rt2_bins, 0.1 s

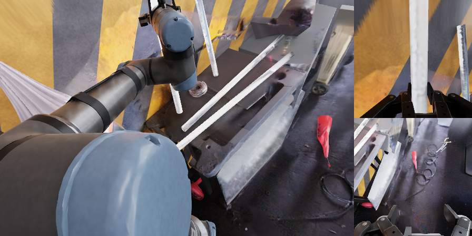R 376 -311 396, 46 -2 -89, 1 -100 3, 88. L 595 469 495, 67 72 -17, 71 -69 -10, 31. Camera 72 8 736, 44 48 -76, 49 -84 -24

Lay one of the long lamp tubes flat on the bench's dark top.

0 128 128 128 128 128 128 0 129 127 128 129 129 127 254
